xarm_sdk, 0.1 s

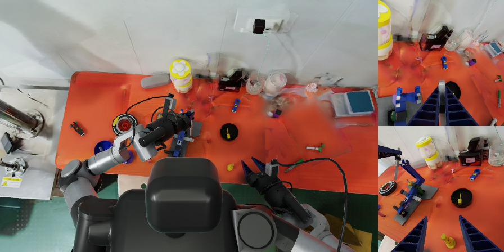R 225 -278 214, 82 42 -39, 32 -90 -30, 50. L 424 -53 244, 60 -64 -47, -44 -76 48, 10. Camera 41 -34 1244, 31 0 -95, -1 -100 0
right.set_servo_cartesian([225.1, -278.4, 213.9, -142.6, -60.6, -14.3])
right.set_gripper_position(408)
left.set_servo_cartesian([424.0, -52.8, 243.7, 134.8, -47.8, 7.0])
left.set_gripper_position(82)

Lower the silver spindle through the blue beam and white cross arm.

left.set_servo_cartesian([418.4, -87.1, 251.2, 130.7, -50.0, 7.6])
left.set_gripper_position(0)
